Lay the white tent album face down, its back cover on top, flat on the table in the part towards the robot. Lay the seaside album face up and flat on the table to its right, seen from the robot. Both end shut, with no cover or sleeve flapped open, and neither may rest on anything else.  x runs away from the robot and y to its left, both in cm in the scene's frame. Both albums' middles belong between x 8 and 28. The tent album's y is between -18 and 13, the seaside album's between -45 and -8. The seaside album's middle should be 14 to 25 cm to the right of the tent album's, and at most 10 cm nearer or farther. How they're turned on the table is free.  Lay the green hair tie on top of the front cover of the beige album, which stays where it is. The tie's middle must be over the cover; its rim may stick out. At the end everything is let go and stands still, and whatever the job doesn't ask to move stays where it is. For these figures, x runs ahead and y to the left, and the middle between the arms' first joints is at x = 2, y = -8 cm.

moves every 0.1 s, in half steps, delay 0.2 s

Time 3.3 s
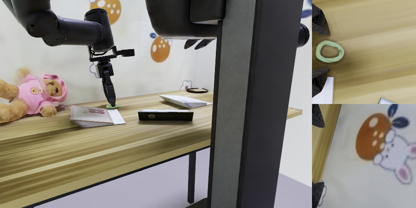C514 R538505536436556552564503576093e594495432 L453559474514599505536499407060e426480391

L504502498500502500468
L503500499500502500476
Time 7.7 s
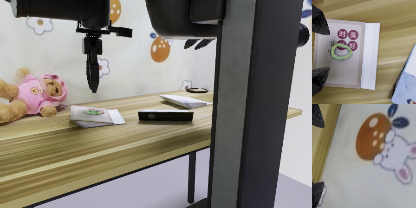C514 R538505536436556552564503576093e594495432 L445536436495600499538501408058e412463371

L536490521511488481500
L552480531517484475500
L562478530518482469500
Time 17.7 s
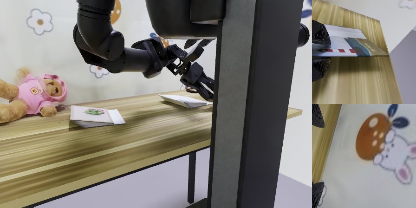C514 R538505536436556552564503576093e594495432 L561550464576564495446560442021e464495401

L499510502499500502520e485492514
L501502503500500500515e481490517
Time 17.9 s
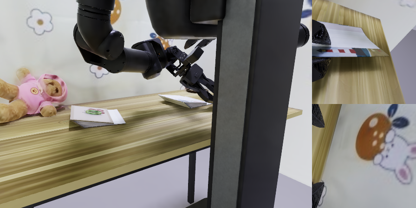C514 R538505536436556552564503576093e594495432 L561551464576565495445560442025e464495402

L478494501501502503513
L464484497499500502506
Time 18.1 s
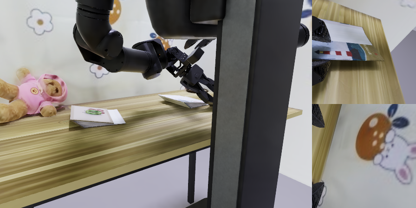C514 R538505536436556552564503576093e594495432 L562551464577564495446560441034e463494403

L446464501
L435448503
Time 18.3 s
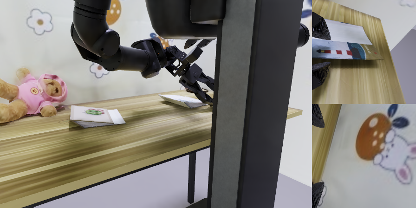C514 R538505536436556552564503576093e594495432 L559549464576565494445560442043e459494402

L439444508e441484493
L445446509e445482498
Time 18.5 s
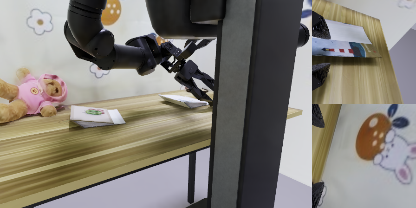C514 R538505536436556552564503576093e594495432 L554545463576565494445559441043e456493401

L466472503
L487494502
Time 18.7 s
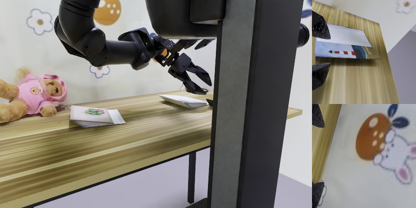C514 R538505536436556552564503576093e594495432 L549539464576564494446560441043e451492400

L497504501
L497504501
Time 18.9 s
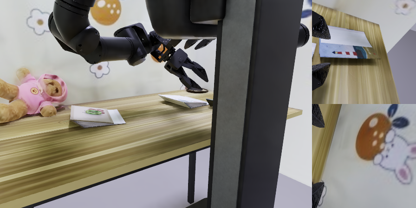C514 R538505536436556552564503576093e594495432 L546536465576565495445560442043e448491400

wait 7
L474500508508502502500
L449502516514502504500
L423504528520496502495
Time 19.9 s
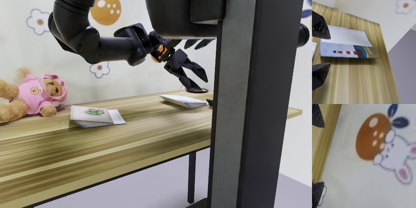C514 R538505536436556552564503576093e594495432 L545537465576565495445560442043e448491400

L412506531524494503495
L394514533527490502493
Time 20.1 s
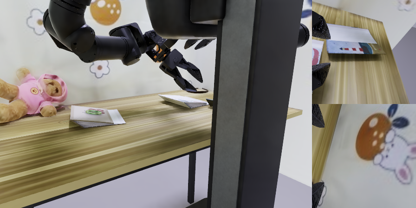C514 R538505536436556552564503576093e594495432 L537537468575566500444564447043e443489399

L388516536531488500495
L392520529525490501500
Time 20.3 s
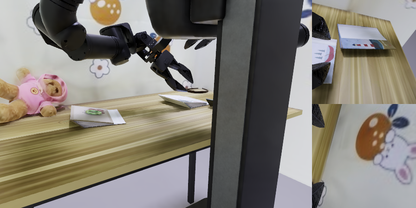C514 R538505536436556552564503576093e594495432 L527539471575566509446569452039e438487395

L403520522519494500500
L422514518516500500500
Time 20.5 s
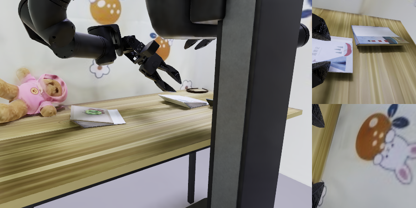C514 R538505536436556552564503576093e594495432 L516541474574565519447573457036e433485392

L431514517512504503500
L465504512506502501500
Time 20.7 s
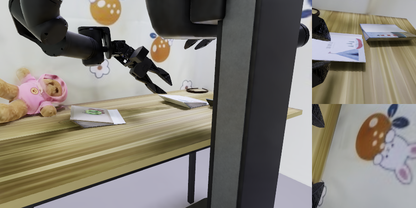C514 R538505536436556552564503576093e594495432 L508543476574563523447576461036e431483391

L487500506
hold
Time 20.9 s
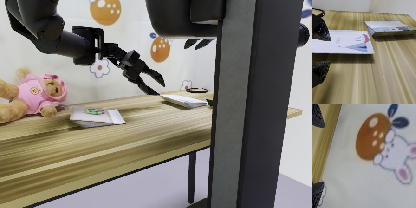C514 R538505536436556552564503576093e594495432 L504543477574563524447576463036e429482392

L503498499
L503498499
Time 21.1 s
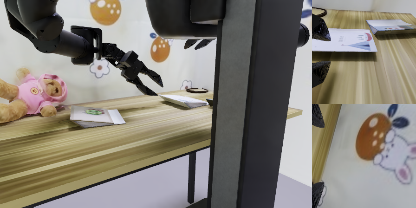C514 R538505536436556552564503576093e594495432 L503544478574563524447576463036e429482392

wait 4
L520512505
L538526511
L556536512
L561540515
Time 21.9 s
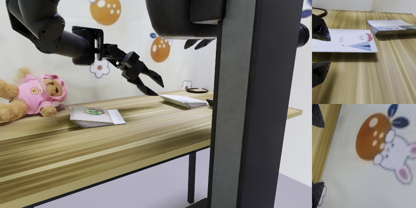C514 R538505536436556552564503576093e594495432 L505545479574563525447576464036e430482393

L556534515
L550526514
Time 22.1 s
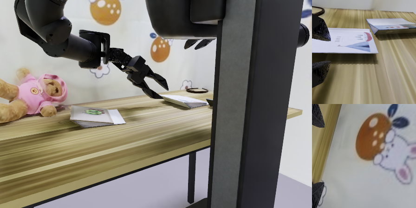C514 R538505536436556552564503576093e594495432 L512550481574563525447576464036e435485396

L539520512
L536516510
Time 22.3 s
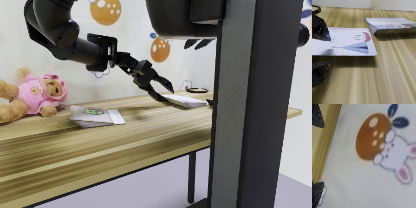C514 R538505536436556552564503576093e594495432 L516552483574563524447576464036e438486398

L521510503
L510504499
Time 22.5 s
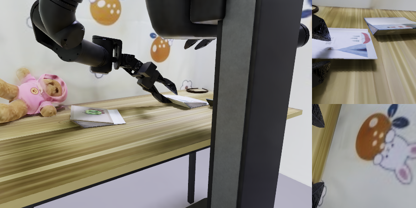C514 R538505536436556552564503576093e594495432 L519553484574563524447576464036e439487399

L501502498500500500464
L501502498500500500464
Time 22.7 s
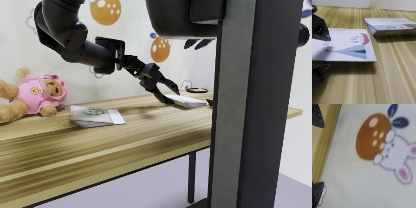C514 R538505536436556552564503576093e594495432 L521554484574563524447576463036e441487400

L501502498500500500474
L501502498500500500480
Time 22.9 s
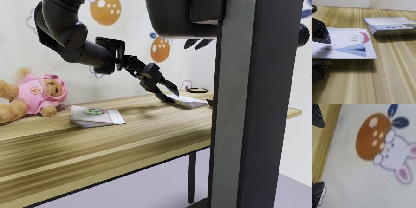C514 R538505536436556552564503576093e594495432 L521554484574563524447576463024e441487400

L500500500500500500480
L502500501500502500480
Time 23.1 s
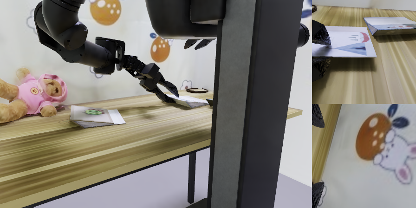C514 R538505536436556552564503576093e594495432 L521554484574563524447576463021e441487400

L502484501
L502468501
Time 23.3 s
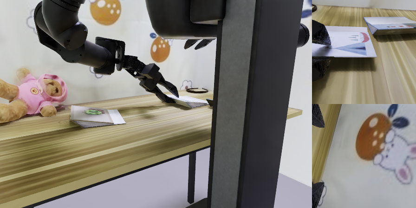C514 R538505536436556552564503576093e594495432 L521555484574563524447576463021e441487400

L502452504
L500446504
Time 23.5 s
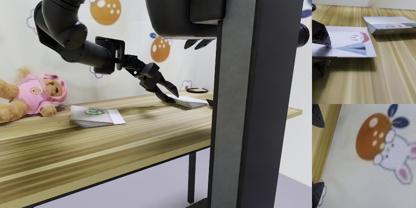C514 R538505536436556552564503576093e594495432 L521553483574563523446576463021e440487400

L501450503
L501456503
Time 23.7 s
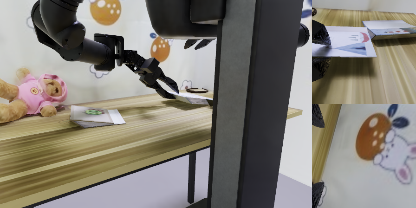C514 R538505536436556552564503576093e594495432 L521547483574564523446576463021e439487399

L501476503
L502488504
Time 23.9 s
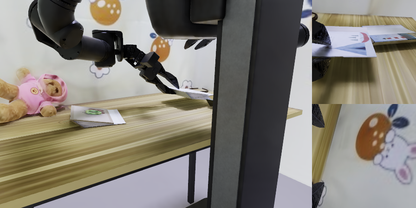C514 R538505536436556552564503576093e594495432 L521543483574564523446576463021e438486398

L501496503
L501496503
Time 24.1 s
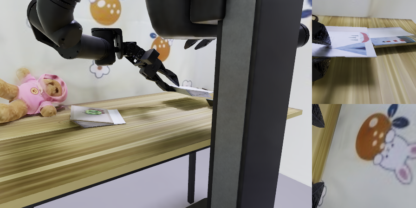C514 R538505536436556552564503576093e594495432 L521542483574563523446576464021e438486398

L501496503
L501496503
L502496501
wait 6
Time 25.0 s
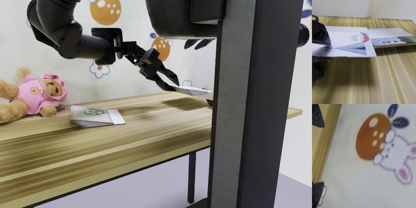C514 R538505536436556552564503576093e594495432 L521542484574563524446576464021e438486398

L492492498495494504490
L484484495492490509490
L479474492490490513490
L476470490486488515490
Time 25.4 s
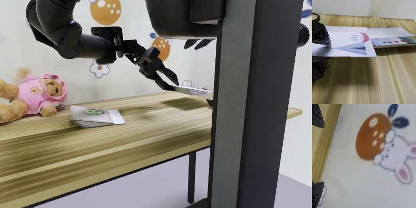C514 R538505536436556552564503576093e594495432 L519540483571566524445573459021e437487396

L469462489483484520490
L468458483480484523490
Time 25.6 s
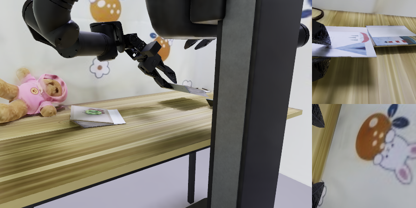C514 R538505536436556552564503576093e594495432 L516538482566572523443567453021e437487394

L468452479477484523490
L468452476474484524490
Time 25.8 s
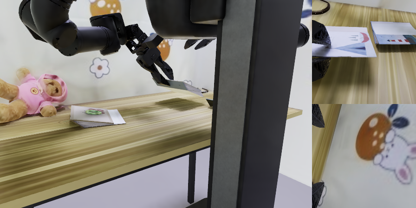C514 R538505536436556552564503576093e594495432 L513535481559578522441560446021e436487393

L472452472474486524490
L474452473473488526490
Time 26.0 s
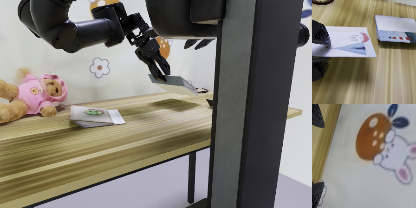C514 R538505536436556552564503576093e594495432 L508530477548586515440545434021e436487394

L479458469471488525490
L485464466471490525490e490474557
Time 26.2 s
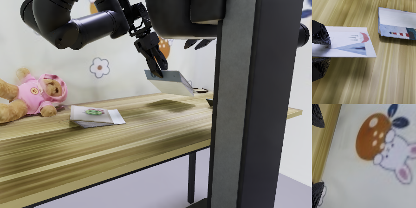C514 R538505536436556552564503576093e594495432 L506527475541591510440535428021e437487395

L493472461470492524490e453436575
L490476459469492526490
